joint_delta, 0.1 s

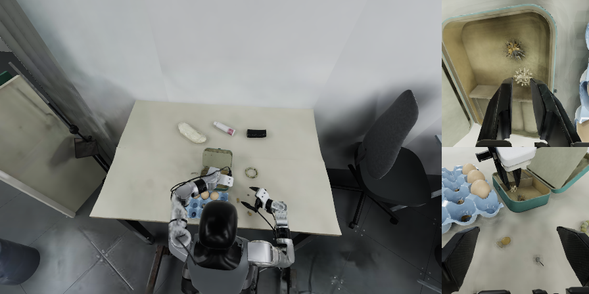R joints -16 -39 0 -3 23 15 62, 290 -119 73, 45 84 -31, 88 -47 0, 82. L joints -94 29 -83 28 -10 42 -57, 365 36 35, 23 -8 -97, -96 16 -24, 18. Camera -145 -5 1119, 56 3 -83, 7 -100 1

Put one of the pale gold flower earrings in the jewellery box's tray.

L507490498520505485512494
